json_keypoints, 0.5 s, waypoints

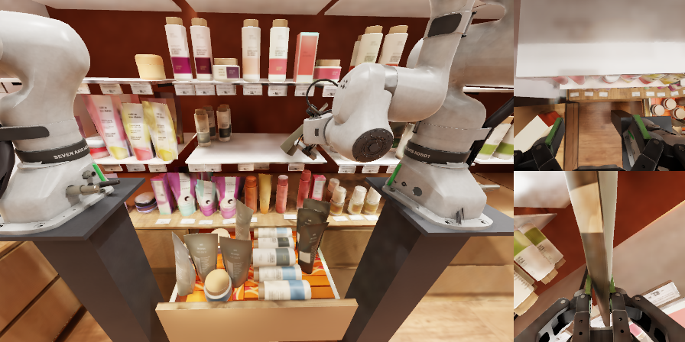R 216 -232 730, 100 -4 -4, 5 82 57, 23. L 137 683 956, 49 -1 -87, 1 -100 2, 91. Camera -427 -3 851, 89 -3 -46, -2 -100 1
{"right": {"points": [96.7, -227.2, 734.6, 215.3, -249.5, 717.8, 217.6, -214.4, 742.4]}, "left": {"points": [78.1, 684.2, 1061.3, 137.3, 627.5, 957.6, 135.8, 738.3, 955.3]}}

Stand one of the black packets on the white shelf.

{"right": {"points": [244.8, -237.0, 738.2, 363.1, -259.2, 734.1, 365.2, -239.2, 734.4]}}
